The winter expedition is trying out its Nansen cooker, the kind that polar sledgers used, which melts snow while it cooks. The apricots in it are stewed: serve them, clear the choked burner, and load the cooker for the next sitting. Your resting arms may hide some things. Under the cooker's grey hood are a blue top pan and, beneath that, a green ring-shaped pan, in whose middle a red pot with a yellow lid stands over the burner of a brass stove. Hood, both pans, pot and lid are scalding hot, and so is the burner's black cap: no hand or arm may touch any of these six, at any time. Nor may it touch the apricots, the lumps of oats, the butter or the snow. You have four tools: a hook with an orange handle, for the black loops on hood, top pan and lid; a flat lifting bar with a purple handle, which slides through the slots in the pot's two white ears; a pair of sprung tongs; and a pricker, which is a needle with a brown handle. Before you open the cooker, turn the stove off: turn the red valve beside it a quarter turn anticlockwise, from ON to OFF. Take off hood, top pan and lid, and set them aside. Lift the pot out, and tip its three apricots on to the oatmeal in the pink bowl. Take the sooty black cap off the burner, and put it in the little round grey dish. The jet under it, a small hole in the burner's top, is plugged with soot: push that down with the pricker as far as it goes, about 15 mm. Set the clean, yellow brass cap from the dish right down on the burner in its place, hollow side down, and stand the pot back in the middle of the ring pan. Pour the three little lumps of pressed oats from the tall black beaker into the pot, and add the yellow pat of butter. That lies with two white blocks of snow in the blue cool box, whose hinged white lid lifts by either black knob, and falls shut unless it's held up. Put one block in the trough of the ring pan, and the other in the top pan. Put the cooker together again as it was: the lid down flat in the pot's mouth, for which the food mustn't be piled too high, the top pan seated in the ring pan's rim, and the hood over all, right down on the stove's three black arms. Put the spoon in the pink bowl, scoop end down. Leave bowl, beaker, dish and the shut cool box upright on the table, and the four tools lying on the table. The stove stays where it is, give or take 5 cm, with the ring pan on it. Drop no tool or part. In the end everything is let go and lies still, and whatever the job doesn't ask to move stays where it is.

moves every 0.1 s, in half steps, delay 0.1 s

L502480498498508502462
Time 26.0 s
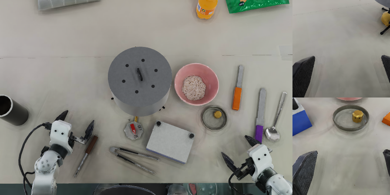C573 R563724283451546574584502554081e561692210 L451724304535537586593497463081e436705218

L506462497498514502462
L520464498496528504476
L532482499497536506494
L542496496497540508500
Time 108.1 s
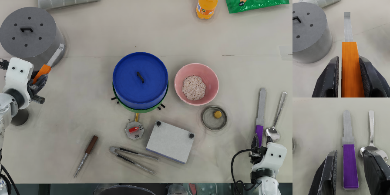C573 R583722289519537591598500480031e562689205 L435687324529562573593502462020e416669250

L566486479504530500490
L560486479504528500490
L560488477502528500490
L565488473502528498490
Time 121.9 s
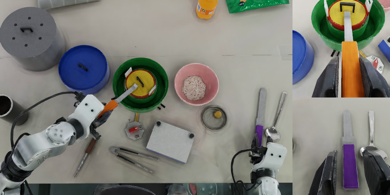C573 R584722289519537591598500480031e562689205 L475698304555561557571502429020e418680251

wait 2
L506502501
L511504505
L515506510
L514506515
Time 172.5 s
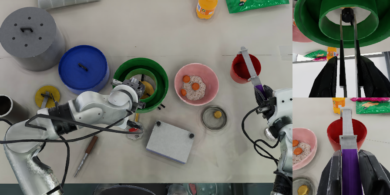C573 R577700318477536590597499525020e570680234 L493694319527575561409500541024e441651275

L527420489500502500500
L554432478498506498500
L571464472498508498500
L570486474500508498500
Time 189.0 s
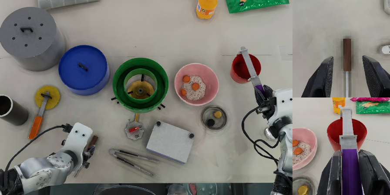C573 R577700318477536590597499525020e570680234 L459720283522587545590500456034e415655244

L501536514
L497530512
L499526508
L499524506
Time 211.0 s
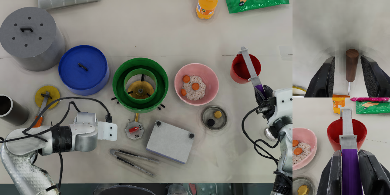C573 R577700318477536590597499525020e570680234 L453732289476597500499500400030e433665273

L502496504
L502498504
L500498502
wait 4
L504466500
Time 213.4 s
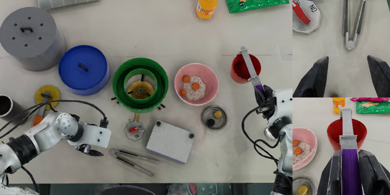C573 R577700318477536590597499525020e570680234 L471722280553583482475495403046e420663258

L537496484491510453500
L523494489493506469500
L519494492493504473500
L519496490493502475500
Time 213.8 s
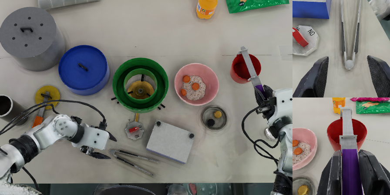C573 R577700318477536590597499525020e570680234 L476722278569568476469498405046e420668259

L519498488493504473500
L515494492493502477500
L515494494493502477500
L515494494493502477500
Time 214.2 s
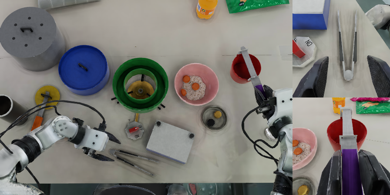C573 R577700318477536590597499525020e570680234 L479723276577558471466499406046e421672259

L515496492493502477500
L510496497496500484500
L504494500497498490500
L502494500497496494500
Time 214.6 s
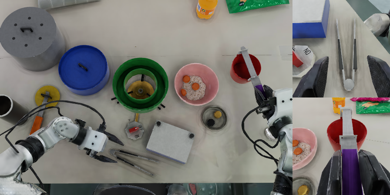C573 R577700318477536590597499525020e570680234 L481723275581549469463501407046e422675260

L502496498496496496500
L502496500
L502496498
hold
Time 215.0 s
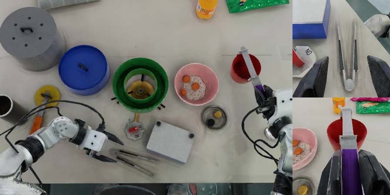C573 R577700318477536590597499525020e570680234 L481722275582548469464501407046e422675260

hold
hold
hold
hold
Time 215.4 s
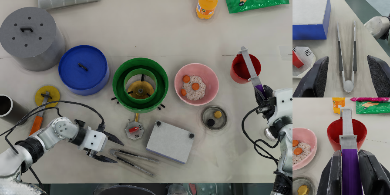C573 R577700318477536590597499525020e570680234 L481722275582547469465500406046e422676260

L512514497
L521524494
L521528494
L513528493
L509526493
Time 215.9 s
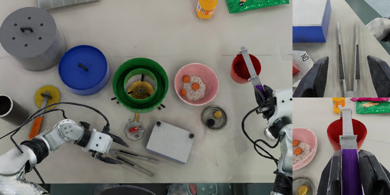C573 R577700318477536590597499525020e570680234 L485724274583546469465500406046e423678261

L510524495
L508522495
L506522495
L504522496
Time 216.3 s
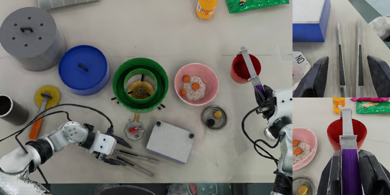C573 R577700318477536590597499525020e570680234 L486727274583546469465500406046e425680261

L504520496
L504516496
L502512496
L500508496
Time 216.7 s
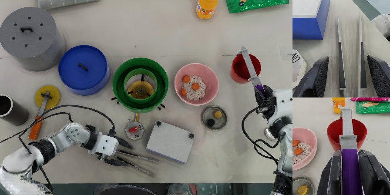C573 R577700318477536590597499525020e570680234 L487730273583547470466500406046e426682261

L500506496502504500481
L500504496502504500481
L500504496500504500490
L498504498
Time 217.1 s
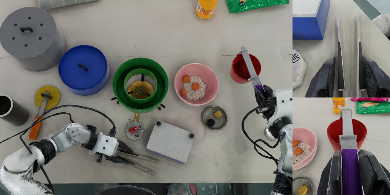C573 R577700318477536590597499525020e570680234 L488730273583546470466500406029e426682262

L498504498
L498504498
hold
hold
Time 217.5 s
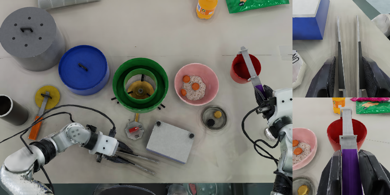C573 R577700318477536590597499525020e570680234 L488730273583546469465501406028e426682262

hold
hold
L502468500504502502500
L506436499508506503500
L522428498518516502500
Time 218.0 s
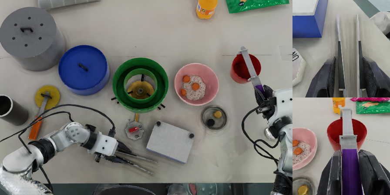C573 R577700318477536590597499525020e570680234 L486729273581549469463501407028e426680262

L536442498526524501500
L535454504534528502500
L529458511537528504500
L528456515537526504500
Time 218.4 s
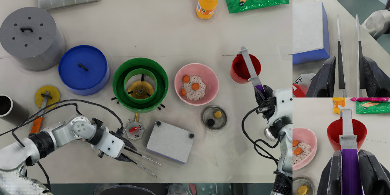C573 R577700318477536590597499525020e570680234 L491719274575557466450514414028e425673264

L528456517537526504500
L526456519538526502500
L527458523538528502500
L527458527541526504500
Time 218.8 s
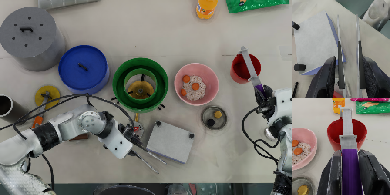C573 R577700318477536590597499525020e570680234 L495713277567567468436529429028e428669268

L527458529541526504500
L528458533541524504500
L532458533540524502500
L532458537542522501500
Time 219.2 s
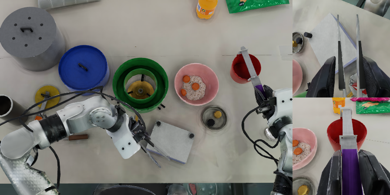C573 R577700318477536590597499525020e570680234 L499707281559577474424541449028e433665272

L534460537543522503500
L538462536543524503500
L540462536543524503500
L542464536543522503500
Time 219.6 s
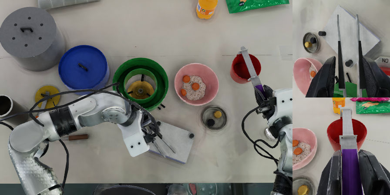C573 R577700318477536590597499525020e570680234 L505702287552584485416547472028e439661276

L544464535543522503500
L546468535543522503500
L548470535543522503500
L552474533541522504500
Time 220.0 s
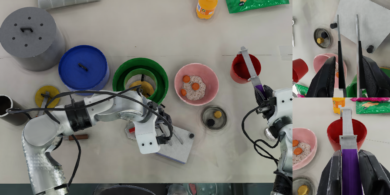C573 R577700318477536590597499525020e570680234 L512698292547588499412547497028e448658279

L554476530541522504500
L556480530543522503500
L557482528543522503500
L559488526543522503500
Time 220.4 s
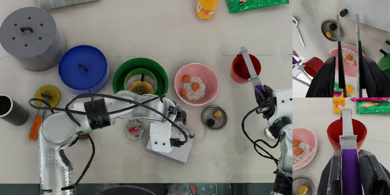C573 R577700318477536590597499525020e570680234 L522696296544589514411541521028e458655280

L559490524541522506500
L559494522541522506500
L558498520541522506500
L556504518541522506500
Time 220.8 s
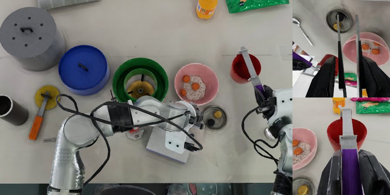C573 R577700318477536590597499525020e570680234 L532697298543586528415529543028e469654279

L554506514541522506500
L536500512528514503500
L530500513524512501500
L527502511524512499500
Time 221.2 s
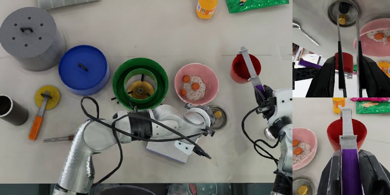C573 R577700318477536590597499525020e570680234 L540700299544581539420515558028e477654277

L531504507524512501500
L525500507520510500500
L521498504516508500500
L515496508514506499500
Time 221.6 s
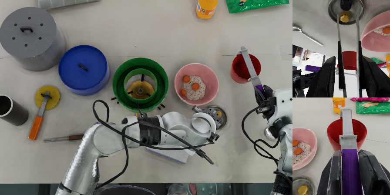C573 R577700318477536590597499525020e570680234 L544703299546577544425507565028e481655275

L517498504514506499500
L517498506514506499500
L517500504512506501500
L513498505510504499500
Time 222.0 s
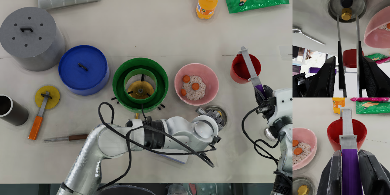C573 R577700318477536590597499525020e570680234 L546704299547574548428502569028e482656274

L507494507506502499500
L505492508
L504494504
L504492504
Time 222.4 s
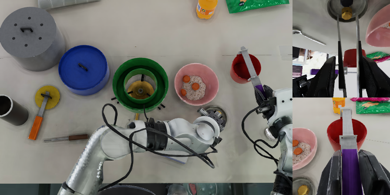C573 R577700318477536590597499525020e570680234 L547705299547574549428499570028e483656274

L502492504
L502492504
L502494502
L502494502
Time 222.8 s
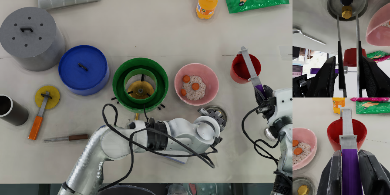C573 R577700318477536590597499525020e570680234 L547705300547573549429499570028e484656274

hold
hold
hold
hold
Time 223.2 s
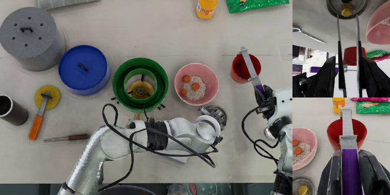C573 R577700318477536590597499525020e570680234 L548704300547573549429499570028e484656274

L507512505502500498500
L513524511
L510530515
L504528516
L501528514
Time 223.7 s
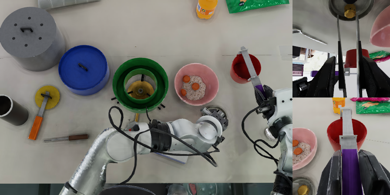C573 R577700318477536590597499525020e570680234 L550707301549572549429500570028e486659273

L503528510
L499518508
L497510506
L496506504502500500494
